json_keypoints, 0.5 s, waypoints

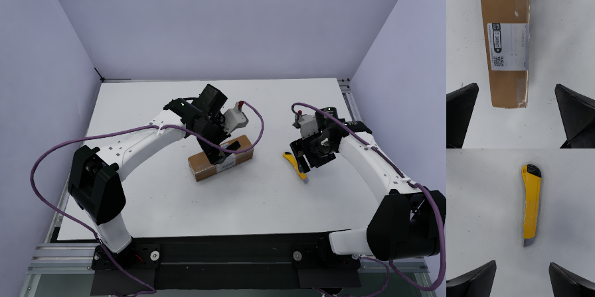R 268 -271 108, 30 15 -94, 45 -89 0, 61. L 307 31 152, 23 -43 -87, -90 -44 -2, 95. Camera -112 12 854, 51 0 -86, 0 -100 0
{"right": {"points": [232.0, -289.1, 221.2, 250.2, -234.7, 108.3, 286.3, -307.1, 108.2]}, "left": {"points": [279.2, 83.4, 256.5, 255.8, 6.1, 150.9, 358.8, 56.6, 153.4]}}

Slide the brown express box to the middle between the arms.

{"right": {"points": [231.9, -288.9, 221.3, 250.0, -234.3, 108.3, 286.4, -307.5, 108.4]}, "left": {"points": [273.8, 88.8, 262.2, 247.8, 11.7, 156.8, 351.5, 61.8, 157.6]}}
